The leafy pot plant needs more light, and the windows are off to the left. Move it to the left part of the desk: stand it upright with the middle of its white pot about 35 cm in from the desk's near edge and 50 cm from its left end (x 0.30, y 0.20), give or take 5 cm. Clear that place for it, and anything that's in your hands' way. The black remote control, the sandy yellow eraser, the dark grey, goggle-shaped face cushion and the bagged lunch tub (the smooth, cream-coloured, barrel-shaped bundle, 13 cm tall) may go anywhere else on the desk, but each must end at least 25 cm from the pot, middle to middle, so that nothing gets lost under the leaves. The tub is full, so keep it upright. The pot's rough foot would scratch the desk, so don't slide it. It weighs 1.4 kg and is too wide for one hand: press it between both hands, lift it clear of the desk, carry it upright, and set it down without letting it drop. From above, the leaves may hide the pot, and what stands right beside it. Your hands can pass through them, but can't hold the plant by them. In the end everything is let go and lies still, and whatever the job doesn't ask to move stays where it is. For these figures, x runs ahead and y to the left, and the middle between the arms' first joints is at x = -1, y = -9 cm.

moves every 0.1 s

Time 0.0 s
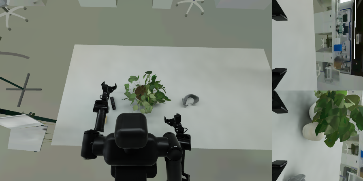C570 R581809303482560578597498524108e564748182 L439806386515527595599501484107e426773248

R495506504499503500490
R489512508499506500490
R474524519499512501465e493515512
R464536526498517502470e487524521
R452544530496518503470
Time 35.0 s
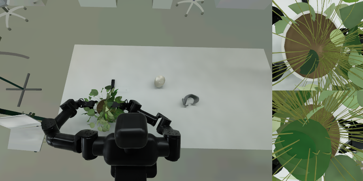C570 R449824317435576504507501600085e554767270 L412822319562578497496500400084e369725257

R464486489502497506500 L507500492501503494500
R467485489502497507500 L509501493501503495500
R473487492502497507500 L516505496500502495500
R476491494501497506500 L520507498501503494500
R476491495501497506500e492496507 L521507498501503494500
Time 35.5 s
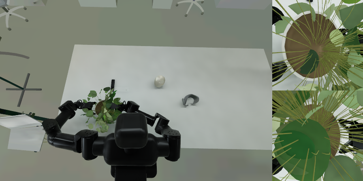C570 R445828315435576504507501600086e551767270 L408827317563578497496500400084e370727258

R476486495501497506500e495495509 L521502499501503495500
R478484497502497506500 L523500500501503495500
R479484498502497507500 L524500501501503494500
R479483497502497507500 L524499500501503494500
R478483496502497507500 L523499500501503494500
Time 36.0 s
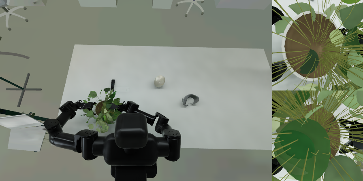C570 R444831315435576504506501600086e551766272 L408829317563578497496500400084e371729258

R478484496502497507500e496496507 L523500500502503494500
R478483495501498507500e497495509 L523499500501503494500
R479482496501497506500 L524499500501503494500
R479482498502497506500 L524499501502503494500
R478481498502497507500 L524497501502503495500
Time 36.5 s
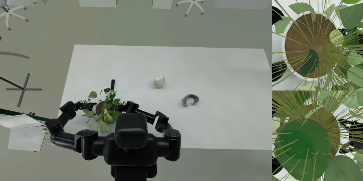C570 R444833315435576504506500600086e551765274 L408832317563578497496500400084e372731259

R478479496501497507500 L523495501501503495500
R478478496501498507500 L524494500501503494500
R477478496501498507500 L524494500501503494500
R477478496501497507500 L523494500501503494500
R478477496502497507500 L523494501501503494500
R478477496502498507500 L524494501501503494500
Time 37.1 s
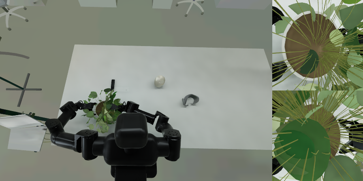C570 R444834315435576504506500600086e551765274 L408832317563578497496500400084e372731259

R478478496501498506500 L524494501502503495500
R478478496501497506500 L524494501502503495500
R477478497501497507500 L523494500501503494500
R477478497501497507500 L523494500501503494500
R477478496502498507500 L523494500501503494500
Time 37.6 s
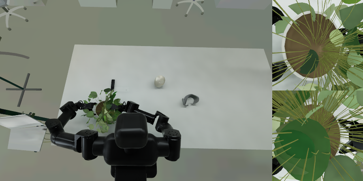C570 R444834315435576504506501600086e551765274 L408832317563578497496500400084e372731259

R478477496502498506500 L524494500501503494500
R478478496501498506500 L524494501501503494500
R478478496501497507500 L524494501502503494500
R482482498501498506500 L519496501501502495500
R487487499501498505500 L515498501501502496500
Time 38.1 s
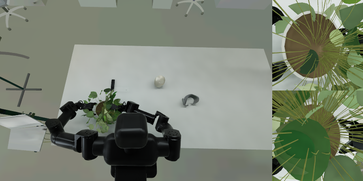C570 R444834315435576504506500600086e552765274 L408832317563578497496500400084e372731259

R492489499501499504500 L511499501501501497500
R496492500501499503500 L507498501
R500494500 L503498500500501498500
R503495500500499502500 L499499500
R507493500e511496507 L494496500
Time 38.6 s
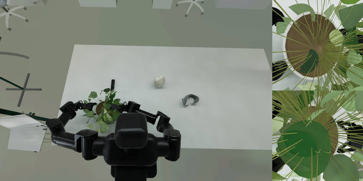C570 R446832315433574504505500600082e555765274 L408832317564577496494500400082e373732259

R510492500e514496507 L490494500
R519481501 L480483501
R525471500501500500514 L473472501500499501514
R525459502 L470460502
R524453502501500500496 L475454502501500500496
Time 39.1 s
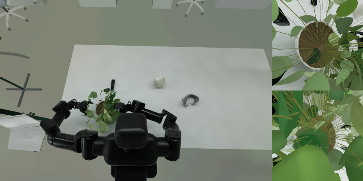C570 R456820313433575503505500600092e566762275 L397819317564577496495499400091e369725257

R519457503501500501488 L479460502501500500489
R515464502501500501490 L483468501501500500490
R511477501 L490479500
R505484502 L494487501
R502493501 L498494501
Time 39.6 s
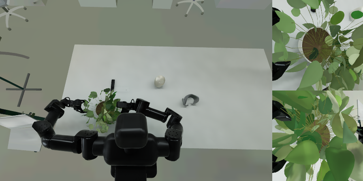C570 R462807313433574504505500600080e573760276 L391807318564577497495500400081e366717255

R501496501 L500497501
hold
hold
hold
hold
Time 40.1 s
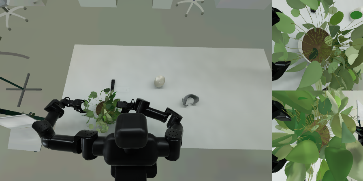C570 R463807313433574504505499600080e574760277 L391807318564577497495500400081e366717254

hold
hold
hold
hold
hold
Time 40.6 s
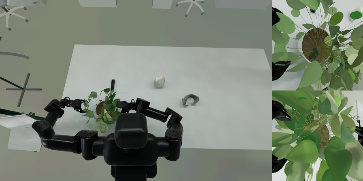C570 R463807314433574504505499600080e574759277 L391807318564576497495500400081e366717254

hold
hold
hold
hold
hold
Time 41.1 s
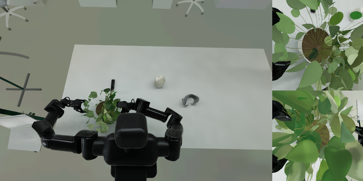C570 R463807314433574504505499600080e574759277 L391807318564576497495500400081e366717254

done
